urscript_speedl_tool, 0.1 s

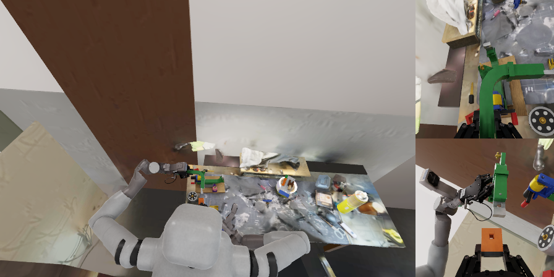R -7 1055 404, -72 -23 65, 13 88 45, 31. L -82 995 583, 78 59 22, -2 37 -93, 20. Camera 1193, 2 76 65, 100 -2 0

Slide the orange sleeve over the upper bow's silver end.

speedl(in_tool([0.013, 0.015, 0.006, -0.07, 0.11, 0.12]), a=5) # right
rq_move(194) # right
speedl(in_tool([0.000, 0.000, 0.000, 0.00, 0.00, 0.00]), a=5) # left
rq_move(230) # left
